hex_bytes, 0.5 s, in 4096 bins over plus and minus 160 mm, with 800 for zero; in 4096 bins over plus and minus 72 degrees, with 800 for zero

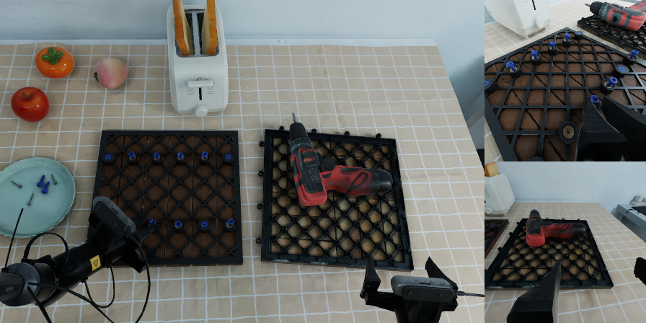R 331 728 194, 9 38 92, 100 -6 -7, 100. L -138 808 284, 56 55 62, 74 1 -67, 18. Camera 863, 6 88 47, 100 -7 0

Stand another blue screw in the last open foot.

80080080080080080000075049B5DA93C7CF730CF8
